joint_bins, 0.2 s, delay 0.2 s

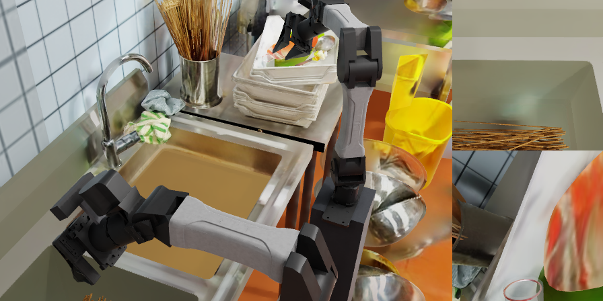R joints -58 97 91 -41 -31 18, 305 -606 487, 75 -22 -62, -63 -52 -57, 48. L joints 1 71 73 -41 0 0, 338 311 497, 76 1 -65, 2 -100 0, 72. Camera -166 816 1287, 33 -71 -62, -91 -42 0

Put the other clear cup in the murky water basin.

131 130 122 138 131 132 166 128 128 128 128 128 128 252
